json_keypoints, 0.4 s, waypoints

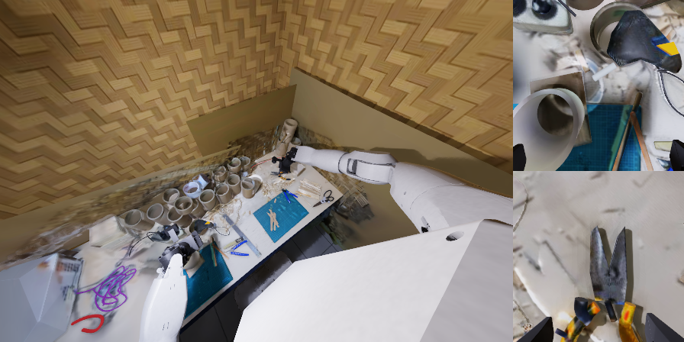R 580 -480 72, 24 25 -94, 72 -69 0, 55. L 442 213 229, 42 0 -91, 0 -100 0, 89. Base. Head -35 56. Camera 184 14 944, 46 -33 -82, -58 -81 0
{"right": {"points": [551.4, -509.7, 184.3, 552.4, -453.7, 71.7, 607.1, -505.6, 71.7]}, "left": {"points": [392.6, 212.4, 337.8, 442.5, 158.2, 228.5, 442.5, 267.0, 228.7]}, "base": [0.0, 0.0, 0.000], "head": [-0.614, 0.970]}

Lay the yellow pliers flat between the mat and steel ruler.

{"right": {"points": [556.8, -516.5, 180.9, 556.5, -461.5, 67.8, 611.6, -512.6, 67.8]}, "left": {"points": [392.6, 212.6, 337.8, 442.5, 158.2, 228.7, 442.5, 267.1, 228.8]}, "base": [-0.2, -0.2, 0.000]}
